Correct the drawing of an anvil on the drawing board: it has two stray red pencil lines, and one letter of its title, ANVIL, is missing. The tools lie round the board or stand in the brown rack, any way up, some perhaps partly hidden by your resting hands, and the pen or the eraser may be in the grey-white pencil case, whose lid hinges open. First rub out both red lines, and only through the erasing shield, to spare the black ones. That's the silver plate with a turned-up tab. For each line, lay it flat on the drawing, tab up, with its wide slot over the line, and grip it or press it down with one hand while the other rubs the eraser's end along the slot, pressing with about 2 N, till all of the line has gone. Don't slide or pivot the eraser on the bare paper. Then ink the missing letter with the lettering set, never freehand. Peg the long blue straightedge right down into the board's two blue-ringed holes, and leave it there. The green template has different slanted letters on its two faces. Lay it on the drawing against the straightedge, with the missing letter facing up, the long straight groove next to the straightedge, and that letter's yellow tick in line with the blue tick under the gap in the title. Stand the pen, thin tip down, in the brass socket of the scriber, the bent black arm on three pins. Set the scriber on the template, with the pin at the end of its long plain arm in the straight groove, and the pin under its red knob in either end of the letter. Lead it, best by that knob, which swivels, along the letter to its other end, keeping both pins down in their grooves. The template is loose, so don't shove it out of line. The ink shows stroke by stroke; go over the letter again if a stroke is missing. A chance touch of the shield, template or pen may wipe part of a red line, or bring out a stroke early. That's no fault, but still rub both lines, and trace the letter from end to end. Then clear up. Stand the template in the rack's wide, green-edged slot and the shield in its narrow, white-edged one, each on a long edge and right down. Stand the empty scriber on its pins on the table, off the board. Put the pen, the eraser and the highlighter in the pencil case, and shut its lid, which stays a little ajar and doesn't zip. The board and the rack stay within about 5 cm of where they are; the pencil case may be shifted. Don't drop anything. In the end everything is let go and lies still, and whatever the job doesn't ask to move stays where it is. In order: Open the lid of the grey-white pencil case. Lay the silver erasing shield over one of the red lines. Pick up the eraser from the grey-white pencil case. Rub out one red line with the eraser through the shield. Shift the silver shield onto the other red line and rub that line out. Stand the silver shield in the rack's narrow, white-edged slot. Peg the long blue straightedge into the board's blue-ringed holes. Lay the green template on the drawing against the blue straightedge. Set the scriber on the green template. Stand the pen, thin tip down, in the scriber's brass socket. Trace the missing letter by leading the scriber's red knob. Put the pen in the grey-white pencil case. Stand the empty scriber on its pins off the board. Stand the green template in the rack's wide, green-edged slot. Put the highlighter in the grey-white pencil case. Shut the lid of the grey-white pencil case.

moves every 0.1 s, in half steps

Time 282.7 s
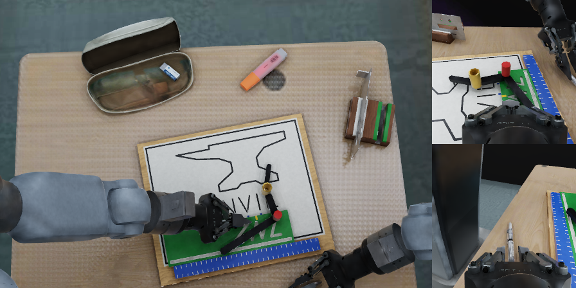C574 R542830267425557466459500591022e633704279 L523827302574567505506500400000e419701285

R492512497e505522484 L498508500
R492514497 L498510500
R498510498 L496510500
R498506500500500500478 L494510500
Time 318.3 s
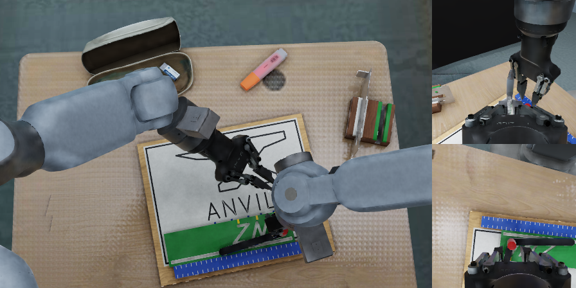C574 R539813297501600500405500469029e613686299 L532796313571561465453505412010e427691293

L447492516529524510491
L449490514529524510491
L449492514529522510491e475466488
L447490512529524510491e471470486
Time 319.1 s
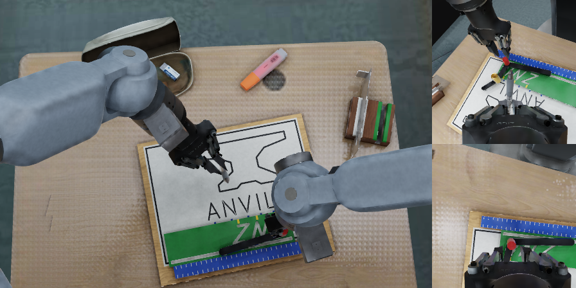C574 R539813297500600500405500469029e613686299 L508794320548585477423528442010e418676288

L451490510529522510491
L451490510529524510491
L449492510527524510491e466486471
L453492510527524510491e464492469
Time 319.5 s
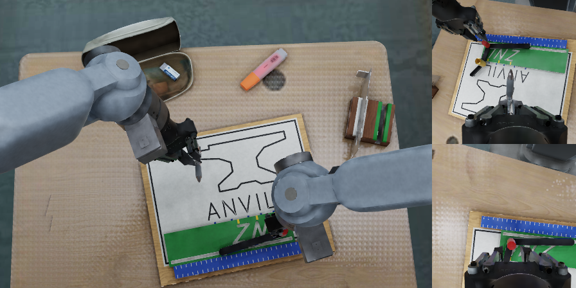C574 R539813297500600500405500469029e613686299 L496793324537592490412531463010e413671283

L455494510527524508491
L463496513526526506491
L461500517526526506491
L462504519524526506491
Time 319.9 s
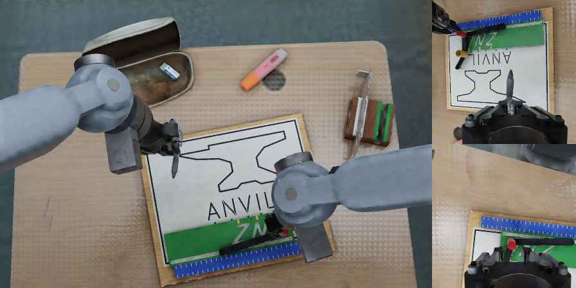C574 R539813297500600500405500469029e613686299 L487792329531595502406531487010e407670278

L464506519522526506491
L468508524522528504491
L470512526522530502491
L472518528520530502491
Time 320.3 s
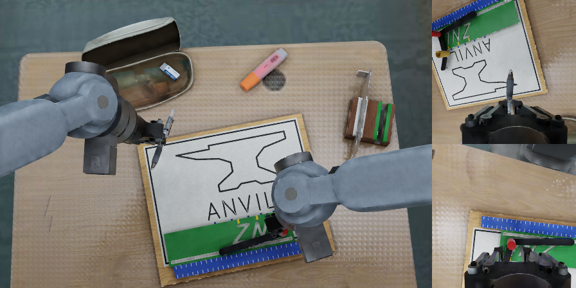C574 R539813297500600500405500469029e613686299 L481794334530595512405529514010e404670275

L474522530518530503491
L475524536518530503491
L477526538516532501491
L481532539514534501491
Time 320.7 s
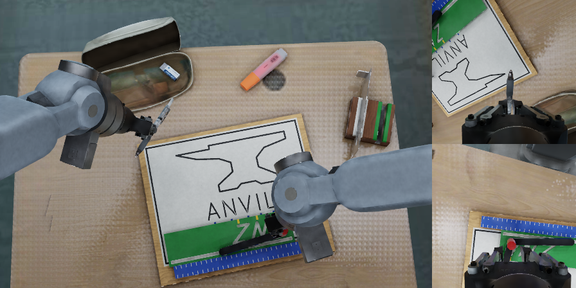C574 R539813297500600500405500469029e613686299 L476799342533593517411524540010e405673276

L484532545516534501491e528502528
L486534547516534499491e534502533
L480534547514534501491
L478534548514534501491
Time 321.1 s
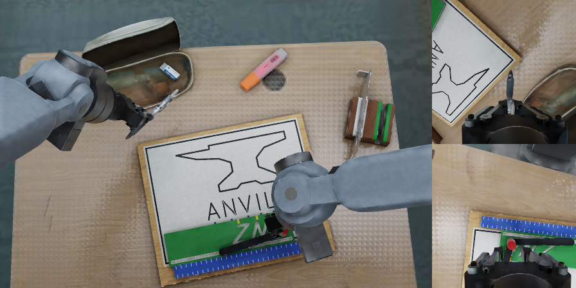C574 R539813297500600500405500469029e613686299 L474805351538591518426518564010e410675282

L482534549514534501491
L482534551514534501491
L482534551516534501491
L480532547514530503491
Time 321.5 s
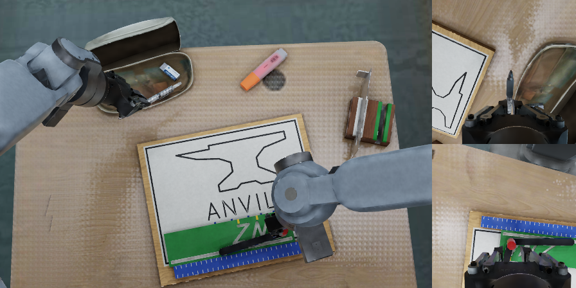C574 R539813297500600500405500469029e613686299 L472811359543589518443511581010e417680287

L483528537512526503491
L487520533510520501491
L488512519504510500491
L493510515504510500491
